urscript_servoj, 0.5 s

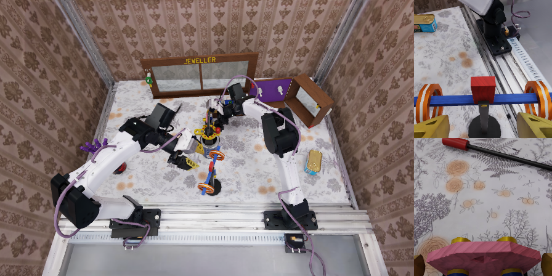R joints 21 134 100 -27 -52 -55, 440 13 69, -2 84 -54, 100 2 0, 81. L joints -37 74 68 -58 56 60, 150 40 258, -27 -83 -50, -95 30 1, 46. Camera -172 -22 947, 50 4 -86, 2 -100 -4
servoj([0.3592, 2.3338, 1.7512, -0.4750, -0.9032, -0.9608]) # right
rq_move(32) # right
servoj([-0.6405, 1.2893, 1.1886, -1.0125, 0.9845, 1.0428]) # left
rq_move(128) # left

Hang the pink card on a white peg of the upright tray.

servoj([0.3753, 2.3597, 1.7545, -0.4431, -0.8952, -0.9375]) # right
rq_move(29) # right
